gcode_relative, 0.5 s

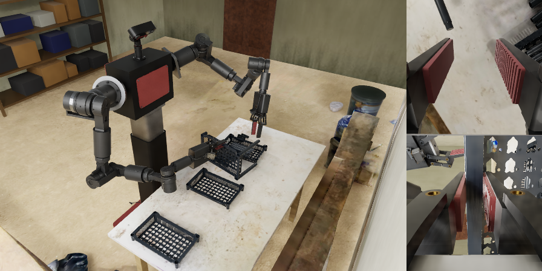R 440 6 252, 18 98 -12, -2 -12 -99, 15. L 528 200 236, 8 -31 -95, -82 52 -24, 42. Camera 1064 -1096 1165, -46 68 -56, 83 56 0

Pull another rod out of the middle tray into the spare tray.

T1 G91 G1 X0.0 Y0.0 Z0.0 A0.0 B0.0 C0.0 S0.0
T2 G91 G1 X40.2 Y-79.3 Z35.1 A-5.3 B-3.5 C20.4 S43.8
